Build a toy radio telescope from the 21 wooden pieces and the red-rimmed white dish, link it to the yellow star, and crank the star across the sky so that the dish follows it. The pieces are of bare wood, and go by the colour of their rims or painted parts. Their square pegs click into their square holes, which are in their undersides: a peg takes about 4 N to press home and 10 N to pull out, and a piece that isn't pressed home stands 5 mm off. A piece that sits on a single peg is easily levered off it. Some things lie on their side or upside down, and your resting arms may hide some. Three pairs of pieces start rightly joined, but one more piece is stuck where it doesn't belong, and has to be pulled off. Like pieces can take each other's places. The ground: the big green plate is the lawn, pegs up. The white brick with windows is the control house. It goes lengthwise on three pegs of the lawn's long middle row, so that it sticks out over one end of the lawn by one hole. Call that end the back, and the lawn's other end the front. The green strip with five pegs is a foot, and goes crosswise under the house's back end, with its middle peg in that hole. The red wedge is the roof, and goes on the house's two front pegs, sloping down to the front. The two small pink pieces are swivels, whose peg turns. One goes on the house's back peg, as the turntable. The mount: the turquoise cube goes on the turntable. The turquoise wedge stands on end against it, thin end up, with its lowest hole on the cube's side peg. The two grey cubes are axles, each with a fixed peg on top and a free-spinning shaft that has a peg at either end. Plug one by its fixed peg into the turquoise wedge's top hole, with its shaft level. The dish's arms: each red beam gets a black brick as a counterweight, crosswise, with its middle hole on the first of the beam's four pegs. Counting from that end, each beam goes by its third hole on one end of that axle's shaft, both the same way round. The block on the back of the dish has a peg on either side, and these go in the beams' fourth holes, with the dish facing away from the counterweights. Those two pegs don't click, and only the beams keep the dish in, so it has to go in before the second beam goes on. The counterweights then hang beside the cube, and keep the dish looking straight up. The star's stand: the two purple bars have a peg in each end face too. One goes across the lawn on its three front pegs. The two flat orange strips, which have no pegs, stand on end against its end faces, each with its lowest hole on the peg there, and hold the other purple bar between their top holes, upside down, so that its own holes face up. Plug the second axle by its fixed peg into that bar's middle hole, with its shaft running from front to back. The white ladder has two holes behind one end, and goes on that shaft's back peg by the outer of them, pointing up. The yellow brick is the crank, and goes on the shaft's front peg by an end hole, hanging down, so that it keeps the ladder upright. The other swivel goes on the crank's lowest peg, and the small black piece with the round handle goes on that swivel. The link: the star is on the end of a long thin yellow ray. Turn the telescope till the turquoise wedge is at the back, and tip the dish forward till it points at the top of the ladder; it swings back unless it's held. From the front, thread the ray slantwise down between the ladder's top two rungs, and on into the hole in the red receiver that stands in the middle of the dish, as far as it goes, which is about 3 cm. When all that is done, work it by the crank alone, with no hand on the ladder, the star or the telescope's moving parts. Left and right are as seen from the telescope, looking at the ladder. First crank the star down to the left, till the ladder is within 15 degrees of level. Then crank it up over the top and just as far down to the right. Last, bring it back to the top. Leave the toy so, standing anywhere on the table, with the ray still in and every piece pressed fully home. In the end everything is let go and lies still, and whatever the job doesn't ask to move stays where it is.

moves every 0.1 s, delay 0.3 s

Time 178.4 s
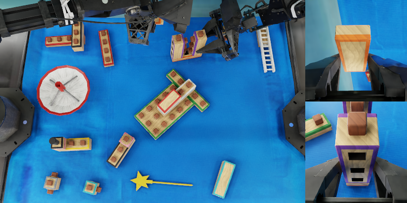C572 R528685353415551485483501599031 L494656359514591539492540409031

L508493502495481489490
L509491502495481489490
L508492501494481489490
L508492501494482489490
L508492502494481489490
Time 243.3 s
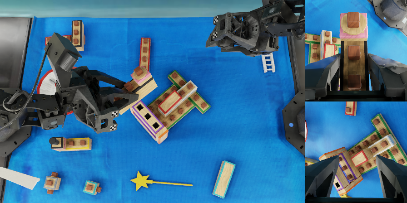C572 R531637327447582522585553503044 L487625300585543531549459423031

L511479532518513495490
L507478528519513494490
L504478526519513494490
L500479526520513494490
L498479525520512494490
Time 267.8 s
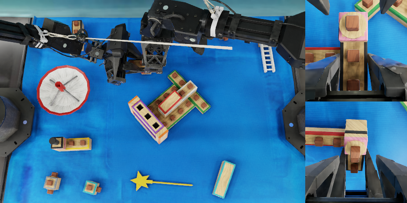C572 R495672337493600504493503400044 L489686338581559497492506401031

R503535501497501493500 L497508497
R503535500497500493500 L497508497
R503530500497500494500 L497508497
R502522500498500495500 L497508497
R501514499499500497500 L497508497
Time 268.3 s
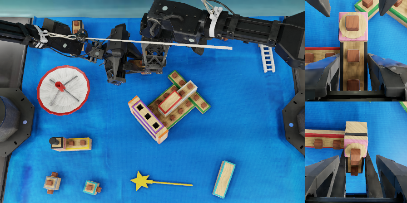C572 R495675338495600503493502400044 L489686338581559497492506401031

R500506500 L497508497
R500503500 L497508497
R500502499 L497508497
L497508497
L497508497
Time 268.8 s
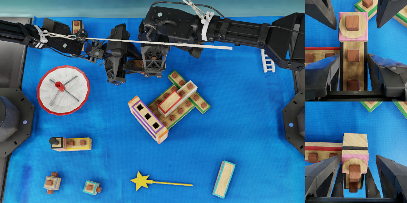C572 R496680337499600501493501400044 L489686338581559497492506401031

L497508497
R501498500 L496512496500502504490
R503497501500501499500 L495515495502503506490
R503496501499502500500 L496517494502503506490
R504496501499502500500 L496518494501503506490
R504496503499503500500 L497520494501503507490
R505497502499503500500 L497522493500503507490
R504498501 L496522493500502507490
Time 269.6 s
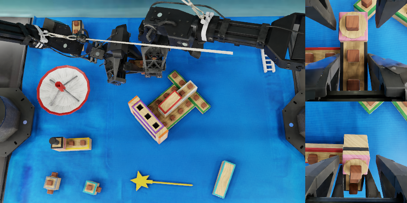C572 R496680337499600500492500400044 L490686338580560497490508401031

R504499500 L494523494499501507490
R503499500 L493521496499500506490
R503498500 L492521497498500506490
R503498501 L493518498498500505490
R503498500 L494515500498499504490
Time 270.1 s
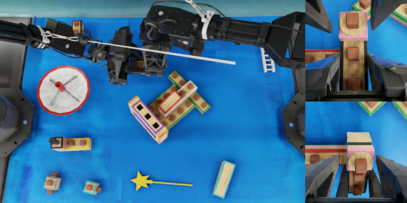C572 R497681338499600499491499400044 L491686337580561497489510401031

R503498500 L495514500498499503490
R503498500 L495514499498499503490
R502497500 L494514499498499504490
R501497500 L494513499499500504490
R500497501 L494513499499500504490
R500498500 L494513499499500504490
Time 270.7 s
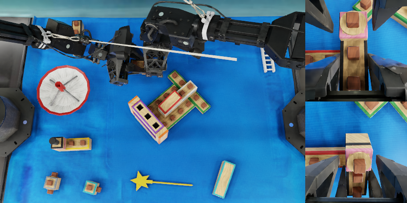C572 R497681338500600499490499401044 L491686337580560497490509401031

L494513499499500504490
L494513499499500504490
L494513499499500504490
L494513499499500504490
R500502500502500499500 L494513499499500504490
